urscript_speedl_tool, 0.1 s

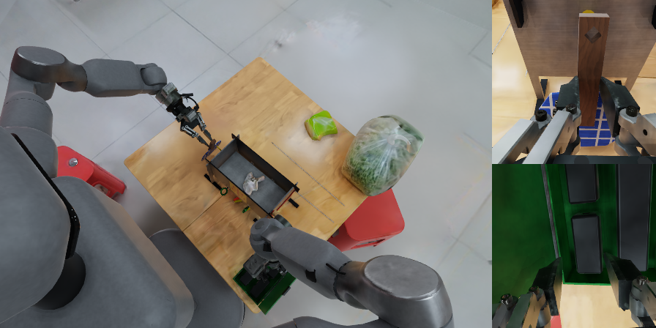R 103 1034 62, 16 98 -16, -69 22 68, 41. L -128 973 476, 65 46 -60, -68 1 -73, 20. Camera 1111, 0 93 38, 100 0 0

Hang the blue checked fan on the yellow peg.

speedl(in_tool([0.000, 0.000, 0.000, 0.00, 0.00, 0.00]), a=5) # right
rq_move(133) # right
speedl(in_tool([0.009, 0.000, 0.021, -0.03, 0.07, -0.07]), a=5) # left
rq_move(255) # left
